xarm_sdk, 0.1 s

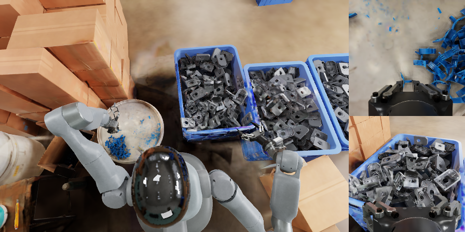R 302 -454 216, 76 33 -57, 39 -92 0, 97. L 366 373 17, 0 0 -100, -93 36 0, 18. Camera 50 -33 1153, 34 -1 -94, -5 -100 -1
right.set_servo_cartesian([301.8, -453.8, 215.7, -179.5, -55.5, 22.6])
right.set_gripper_position(850)
left.set_servo_cartesian([366.4, 373.2, 16.6, 179.8, 0.0, -111.4])
left.set_gripper_position(159)

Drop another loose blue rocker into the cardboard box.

left.set_servo_cartesian([366.3, 373.3, 23.8, 179.9, 0.0, -111.4])
left.set_gripper_position(0)
